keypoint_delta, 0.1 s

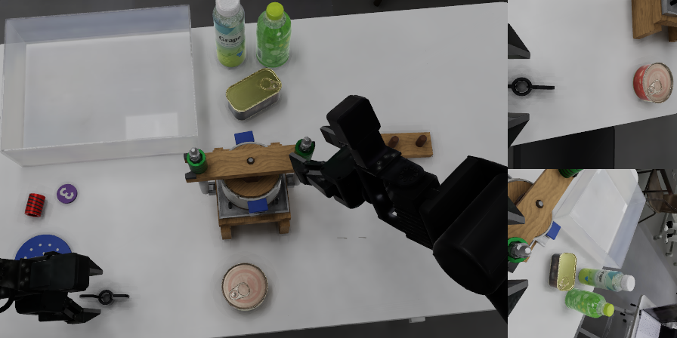R 85 803 315, -51 64 58, 75 0 66, 55. L -256 962 133, 51 86 2, 3 0 -100, 55. Camera 1034, 0 94 33, 100 0 0

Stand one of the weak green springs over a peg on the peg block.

R492516507497501495503501502 L500500500501500496500500505
